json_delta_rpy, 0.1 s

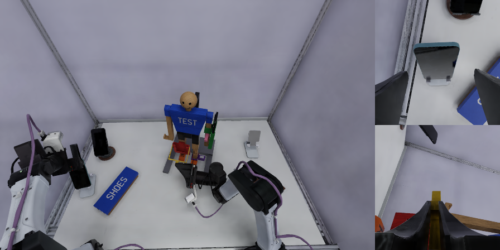R 336 21 130, 17 98 -3, -32 8 94, 12. L 315 467 206, 74 18 -64, 23 -97 -1, 86. Camera -79 -18 836, 69 -1 -72, -2 -100 0

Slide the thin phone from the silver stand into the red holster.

{"right": {"grip": 0.00}, "left": {"position": {"x": -2.6, "y": 0.4, "z": -1.3}}}
